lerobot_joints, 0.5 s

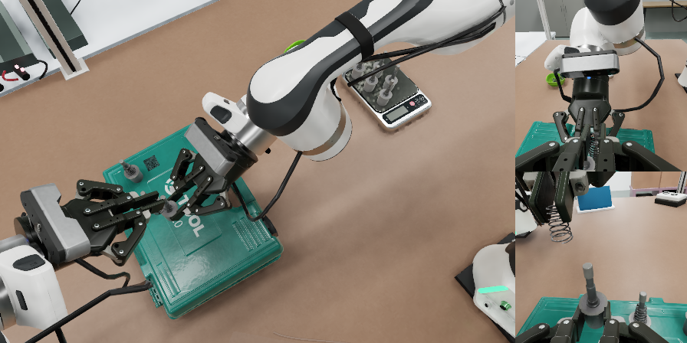R joints -28 54 73 -127 37 172 -105, 422 6 174, -5 88 -47, 100 6 0, 26. L joints 39 58 -98 -143 -49 196 110, 399 30 285, 6 -89 -45, -100 -7 0, 14. Camera 152 15 810, 36 -24 -90, -53 -85 1
{"right_j1.pos": -28.3, "right_j2.pos": 53.8, "right_j3.pos": 73.2, "right_j4.pos": -127.0, "right_j5.pos": 36.7, "right_j6.pos": 172.0, "right_j7.pos": -105.3, "right_grip.pos": 29, "left_j1.pos": 39.3, "left_j2.pos": 57.9, "left_j3.pos": -97.8, "left_j4.pos": -142.9, "left_j5.pos": -49.1, "left_j6.pos": 196.0, "left_j7.pos": 110.4, "left_grip.pos": 15}

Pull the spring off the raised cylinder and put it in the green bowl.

{"right_j1.pos": -37.2, "right_j2.pos": 53.1, "right_j3.pos": 62.8, "right_j4.pos": -115.4, "right_j5.pos": 32.8, "right_j6.pos": 149.5, "right_j7.pos": -111.3, "right_grip.pos": 0, "left_j1.pos": 39.3, "left_j2.pos": 57.9, "left_j3.pos": -97.8, "left_j4.pos": -142.9, "left_j5.pos": -49.1, "left_j6.pos": 196.0, "left_j7.pos": 110.4, "left_grip.pos": 0}
